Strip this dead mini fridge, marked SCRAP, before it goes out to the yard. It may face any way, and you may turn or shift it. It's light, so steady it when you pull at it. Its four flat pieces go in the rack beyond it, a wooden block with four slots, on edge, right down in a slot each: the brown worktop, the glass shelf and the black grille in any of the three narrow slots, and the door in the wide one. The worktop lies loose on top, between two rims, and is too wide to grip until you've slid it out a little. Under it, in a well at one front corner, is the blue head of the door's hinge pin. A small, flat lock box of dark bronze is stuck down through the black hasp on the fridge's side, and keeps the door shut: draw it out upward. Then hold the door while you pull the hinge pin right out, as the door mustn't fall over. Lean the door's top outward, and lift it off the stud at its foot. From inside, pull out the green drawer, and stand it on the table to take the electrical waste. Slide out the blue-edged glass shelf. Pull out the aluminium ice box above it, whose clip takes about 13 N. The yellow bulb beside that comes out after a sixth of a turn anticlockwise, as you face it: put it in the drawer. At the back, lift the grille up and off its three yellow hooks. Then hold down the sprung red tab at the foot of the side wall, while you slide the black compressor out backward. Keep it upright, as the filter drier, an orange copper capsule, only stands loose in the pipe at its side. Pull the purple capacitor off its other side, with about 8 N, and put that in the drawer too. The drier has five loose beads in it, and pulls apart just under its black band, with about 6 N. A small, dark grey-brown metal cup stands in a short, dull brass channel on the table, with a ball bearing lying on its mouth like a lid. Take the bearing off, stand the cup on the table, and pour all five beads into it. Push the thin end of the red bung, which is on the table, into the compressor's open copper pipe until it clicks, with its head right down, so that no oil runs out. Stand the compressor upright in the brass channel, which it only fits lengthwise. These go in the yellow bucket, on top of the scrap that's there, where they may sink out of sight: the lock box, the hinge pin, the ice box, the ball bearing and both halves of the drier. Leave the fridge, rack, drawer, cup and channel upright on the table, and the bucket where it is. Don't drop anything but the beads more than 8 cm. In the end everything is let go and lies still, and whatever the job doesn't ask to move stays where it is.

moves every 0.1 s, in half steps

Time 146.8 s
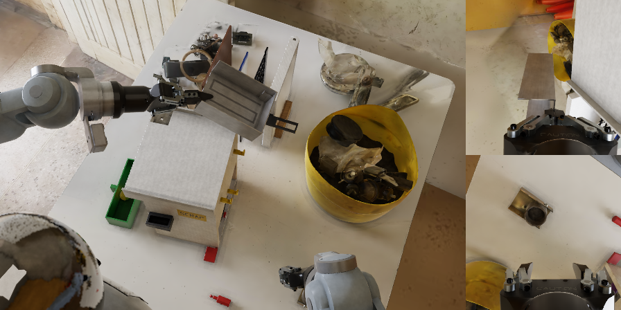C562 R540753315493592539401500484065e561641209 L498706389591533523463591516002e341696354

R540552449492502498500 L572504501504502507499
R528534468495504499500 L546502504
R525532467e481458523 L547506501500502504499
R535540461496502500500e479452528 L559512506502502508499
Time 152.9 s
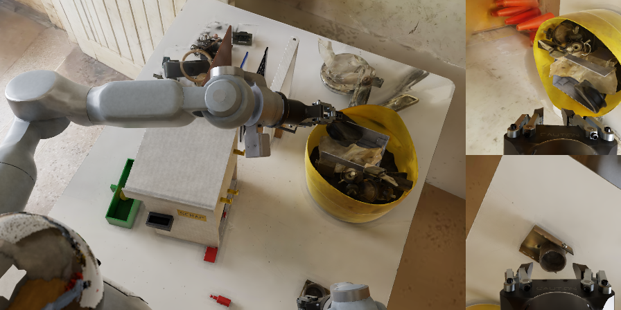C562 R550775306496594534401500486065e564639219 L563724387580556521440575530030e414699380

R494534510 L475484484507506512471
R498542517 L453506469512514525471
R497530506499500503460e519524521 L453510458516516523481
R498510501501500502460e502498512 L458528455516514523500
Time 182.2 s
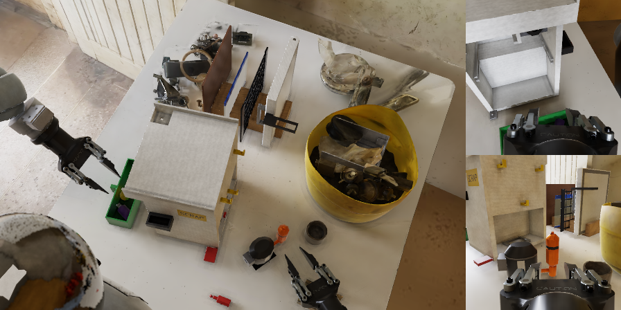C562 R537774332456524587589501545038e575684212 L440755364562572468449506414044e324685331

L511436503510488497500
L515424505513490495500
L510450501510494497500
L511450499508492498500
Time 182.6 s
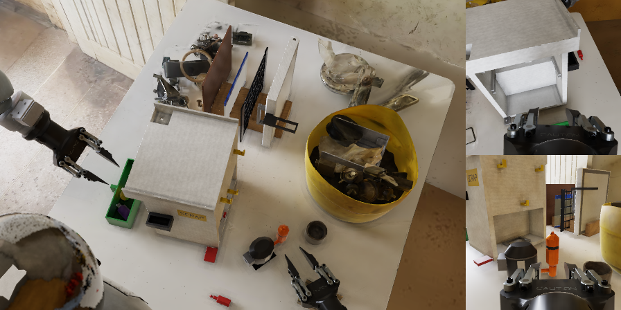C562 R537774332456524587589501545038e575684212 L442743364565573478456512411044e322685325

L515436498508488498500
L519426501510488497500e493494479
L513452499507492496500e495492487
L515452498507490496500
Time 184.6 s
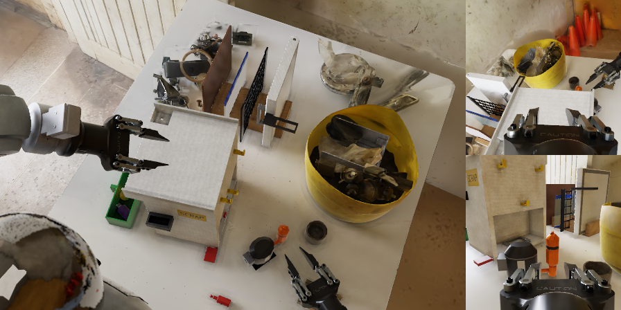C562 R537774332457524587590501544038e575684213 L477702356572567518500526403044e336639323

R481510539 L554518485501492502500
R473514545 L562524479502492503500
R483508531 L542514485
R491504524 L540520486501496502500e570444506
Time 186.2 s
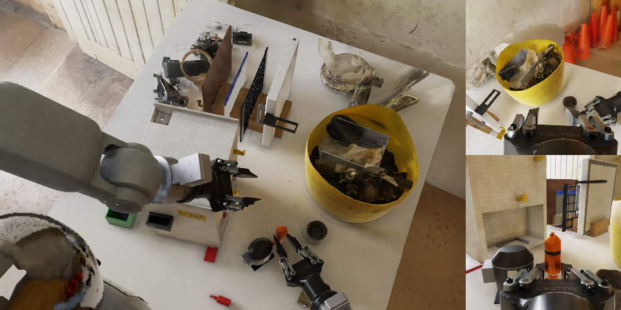C562 R531778343457525587590501544025e579687226 L518723348568570524513520403044e402609338

R502466503 L552534494494498501500e557538560
R503454505 L560540491494500501500
R502464508 L543524494
R522472510503506501490 L540526498495498503500e540538542
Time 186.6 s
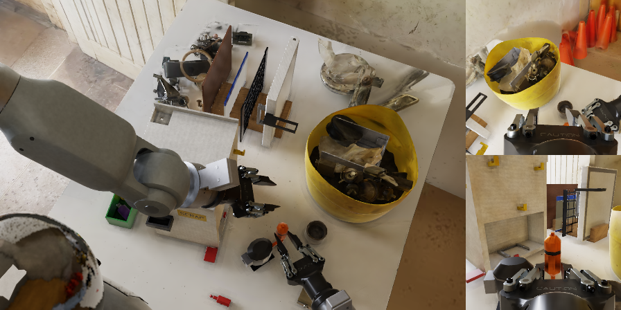C562 R531772343457525587590502544025e578685221 L528731347566572521514516402044e413615347

R540474509502512499490 L553536495493498504500e548554556
R548472512503516498490 L561542493492500502500
R531476510502510499490 L542524497
R540486509502512499490 L540526498495500503500e531548538
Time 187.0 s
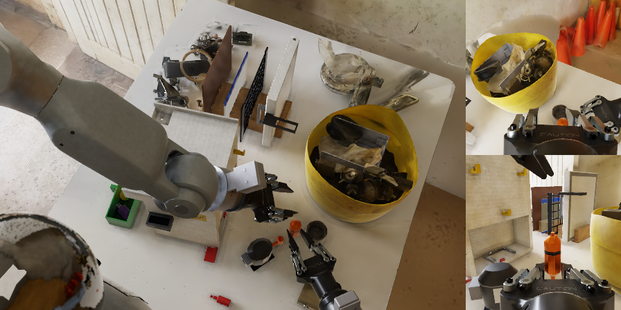C562 R539770344465525590593501536025e576684216 L537738346564574518514512402044e423624355

R561488514503520498490 L553536495490500503500e538568550
R569494511502522499490 L558538497489498501500
R548496507502514499490 L543524499494500501500
R542496508502512499490 L533522497495500503500e520552530
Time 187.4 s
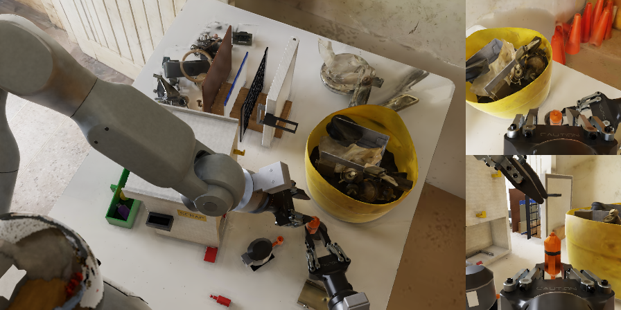C562 R549769346477525594597501524025e576684215 L546745345563577514515506401044e430635361

R542494508502514499490 L532522500495500503500e515564538
R539494508502512499490 L531518498494500501500
R531494505502508499490 L527510503
R526494506502508499490 L521512497497502502500e507542521
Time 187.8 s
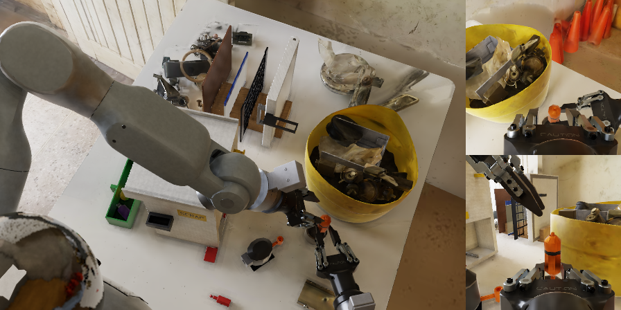C562 R555770347483525595599501517025e576684214 L552749345561578511514503401044e433644366

R524492505502506499490 L516512496e501550527
R519492505502506499490 L514506501
R521494504 L513504499497500499500
R519494505502504499490 L512508498e503534514
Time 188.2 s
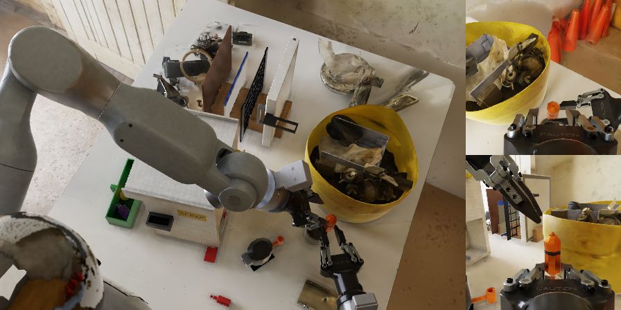C562 R558770347487525596599501513025e576684214 L554751345561579510515501401044e434651369

R519494505502506499490 L512508498e503542517
R515492505 L509504500498500501500
R506492503 L505498501
R503492505
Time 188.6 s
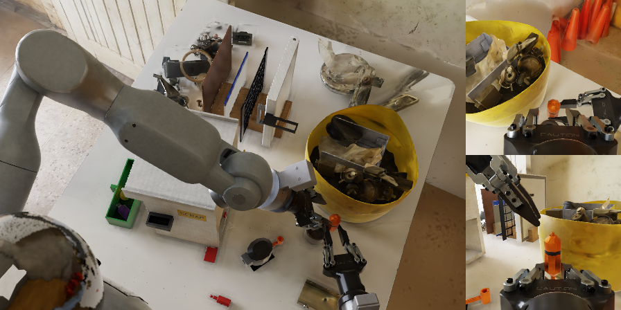C562 R560770347489525596599501511025e576684214 L556752345561579509515500401044e434655371

R503492505 L501500495
R504492502 L501500495
R504492502
R503492505
R503492505
R502492503
R502492503
R503492505
R505492504
R505492504
R505492504
R505492504 L512524500
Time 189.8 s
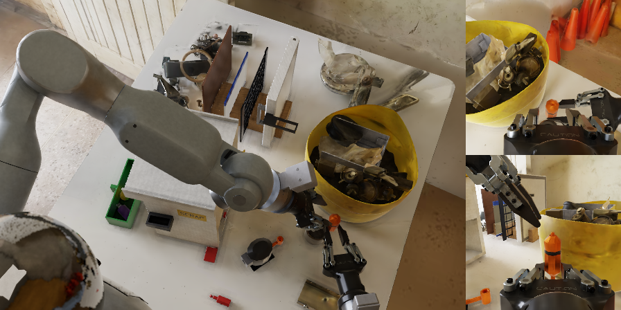C562 R560769347489525596599501511025e575684214 L556753345561579509514500401044e435656371

R505492504 L523548501
R504496502 L517540502e515548510
L516524507e506548510
L521520509
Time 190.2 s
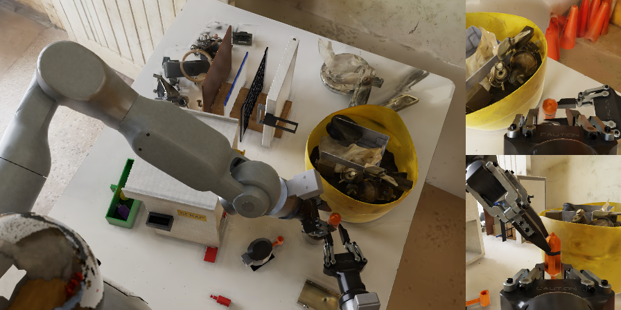C562 R560769348489524596599501511025e575684214 L560761344561579509514500401044e439664372

L513514506500498500460
L504504502500500500460
L502500503502500499468
L500500500500500500476
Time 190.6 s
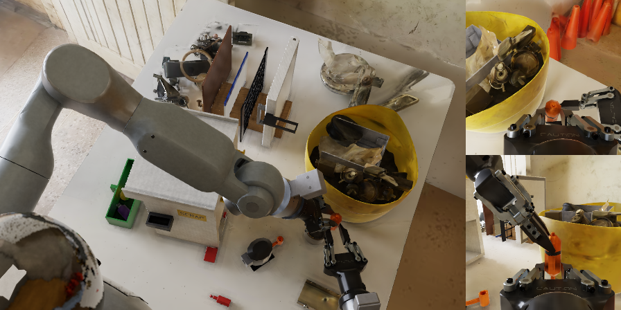C562 R561769348489524596599501511025e575684214 L561762345561579509515500401025e440666372

L499500498500500500476
L499500498500500500476
L500488500
L500478500
L502458499e485496506
R501506497 L502442496e481490506
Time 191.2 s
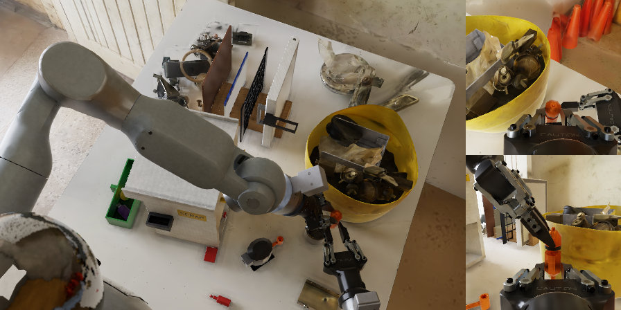C562 R561768348489523597599500511025e575684214 L561757345560580509515500401025e439665372

R504508495 L504458495
R496504498 L499486503
R496504498 L498500504
R496504498 L498500504
R496504498 L498500504
R495504496 L498498504
R495504496 L499498505
R496504498 L499498505
R496502498 L499498505
R496502498 L500498504
R496502498 L500498504
R496502498 L500498504
R496502498 L500498504
R496502498
hold
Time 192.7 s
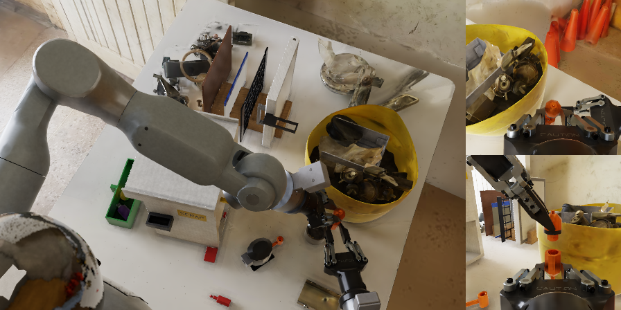C562 R561768348489524597599501511025e575684214 L561753345561579509515500401025e437663372

hold
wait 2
R502502499500498488490 L503472505501500497490
R503504501501496477490 L505442509501500495490
R505502501500498475490 L507430508500502493490
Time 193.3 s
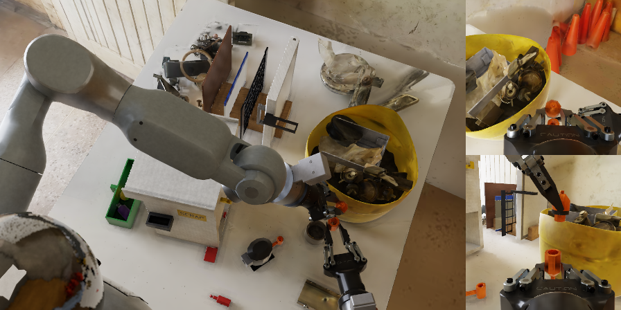C562 R561770347490525596599490513025e575684214 L562746347562578510515501401025e435661372

R505500501500498475490 L517454525500504488490
R504498502501496474490 L528474549502502483490
R504498502501498477490 L525486555500500484490
R504500502501498477490 L524498553500502484490
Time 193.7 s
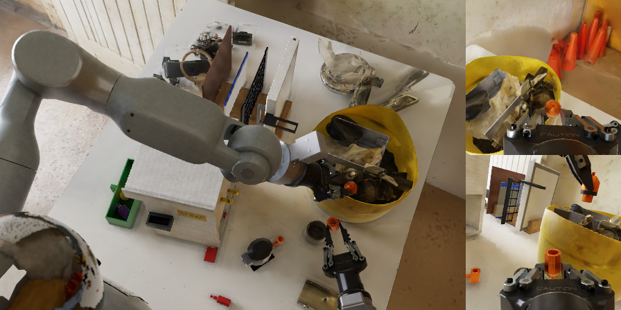C562 R561770347493527596595471515025e575684213 L567740356571570509512500401025e431662374

R504498502500496472490 L530506561501502481490e485526511
R504500502501496477490 L525514555500502484490
R505496504500496472490 L516534537501500490490
R505500504498496464490 L510554522501500495490
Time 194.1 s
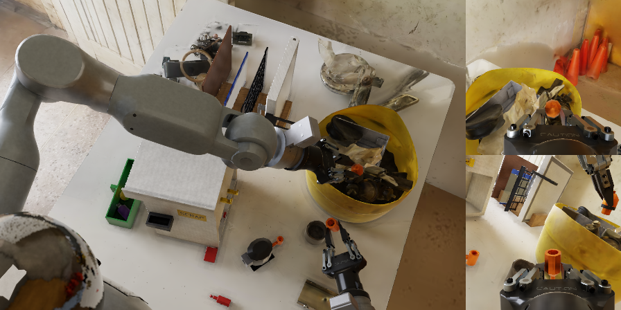C562 R562771347495529595586452519025e575684213 L572744366578562509511501401025e429668376

R502496503500494463490 L505568504
R501496502502494467490 L502560499e506552506
R504498502500498479490 L501538495e501544506
R501502502499496478490 L500514496497500499516
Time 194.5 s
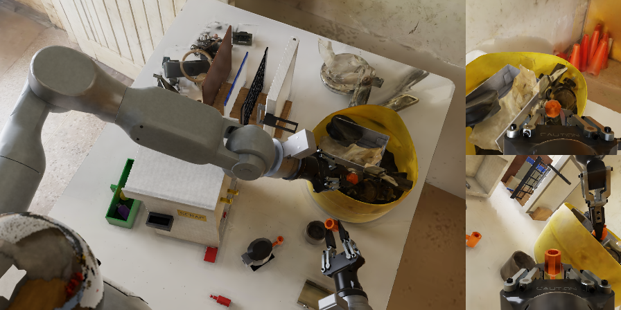C562 R562772347498531595572435522025e575684213 L572754366578562509511501401025e430676377

R501502502499492466490 L502496499499500498516
R501502502498494464490 L502500499499500498514
R500500504498494464490 L502502496500500500505
R496500505498492464490 L501502495
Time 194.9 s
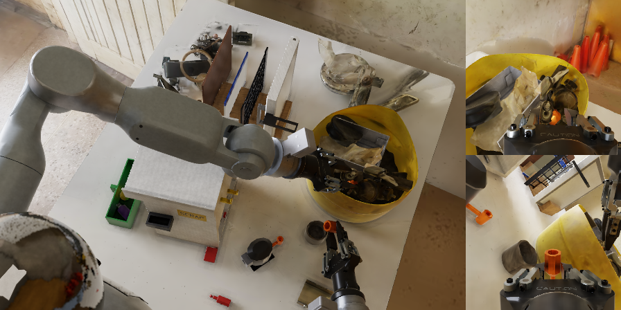C562 R563773347502533595551418527025e575684213 L572754367578562509511501401040e430676377

R498502504497492463490 L501500495e495524503
R496502505495492464490 L501500495e493526504
R494502506496490465490
R494500506496490465490
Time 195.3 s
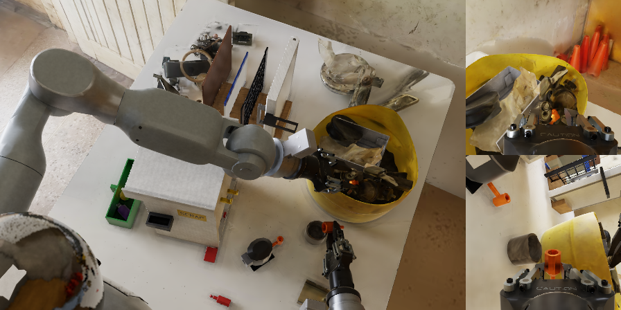C562 R562774347505535594525409533025e575684214 L572753366578562509511501401040e429679378

R496502505495492464490
R492498507495490464490
R491498505495490464490 Le495518503
R494494506495490464490 Le495520503
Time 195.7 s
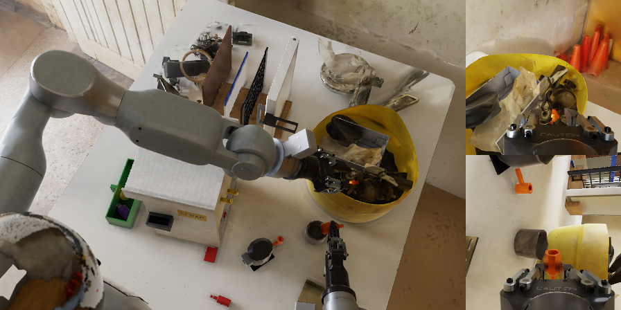C562 R561775347509537592496407537025e576683216 L572754366578562509511501401040e429680378

R491496505495490466490
R492494507496490465490e507490521
R492494507495490464490e507490524
R492492507495490464490
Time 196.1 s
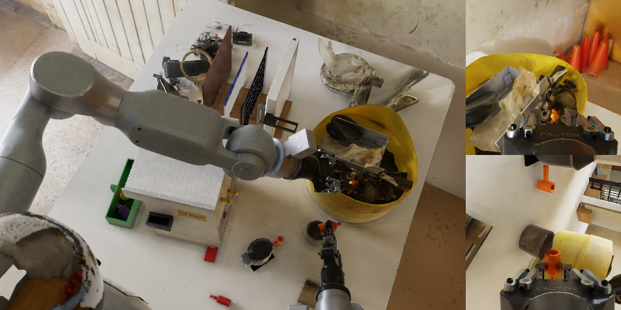C562 R561775348513538592469414540025e577682219 L572754366578562509511500401040e428681378

R491490505496490465490
R490492506495488464490
R490492506495488464490
R491492505496490465490
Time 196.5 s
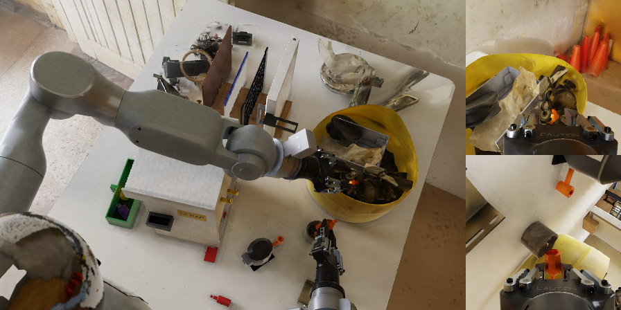C562 R559774348516538591443428539025e578681223 L572754366578562509511500401040e428682378

R490494503494490465490e503504510 Le497512502
R490494503494490465490e500508504 Le497512502
R492490507496490465490
R492490507495490466490
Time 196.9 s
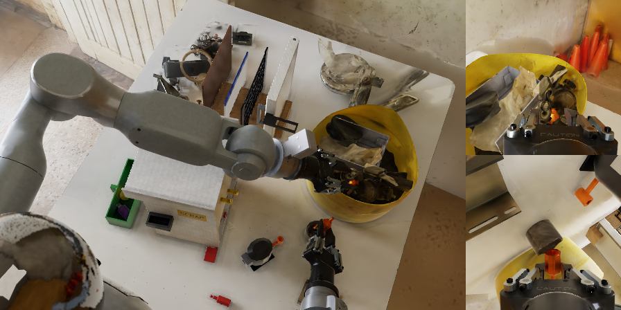C562 R558773348519538591423448538025e579681225 L572754366578562509511500401040e428683378

R491494505492490466490
R491494505494490465490e502510508
R490494506494488465490e500518500
R497496502496496481490
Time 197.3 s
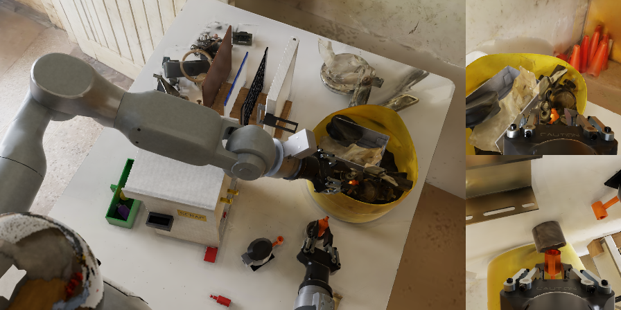C562 R557773348522538590411471534025e579682228 L572754366578562509511500401040e428683378

R499494505
R498494508
R500492507
R500492507
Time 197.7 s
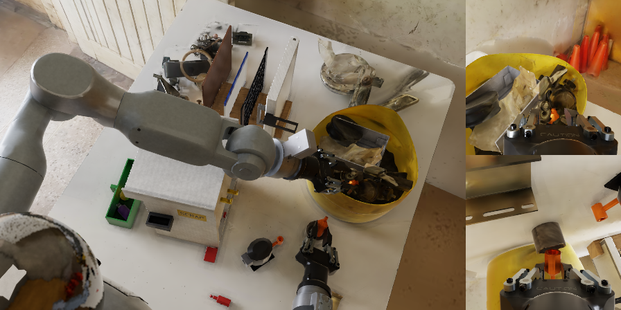C562 R556774348522538590411472534025e579682228 L572754366578562509511500401040e428683378

R501492506
R500492507
R500492507
R500492507
R500492507
R500492507
R500492507
R500494504
R499496503
